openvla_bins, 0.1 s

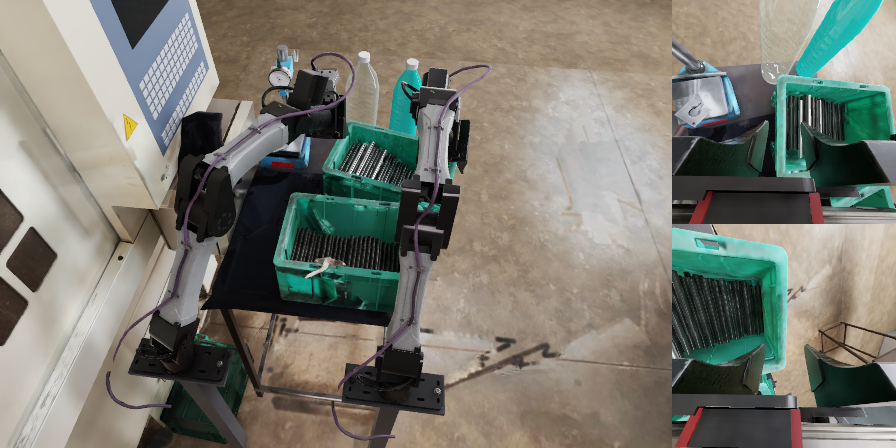R 264 -134 1074, 44 26 86, 88 5 -47, 62. L 0 -238 1146, 41 -25 88, 91 13 -39, 51. Camera 956, 0 -62 -79

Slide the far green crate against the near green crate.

128 128 128 128 128 128 183 128 128 128 128 128 128 153
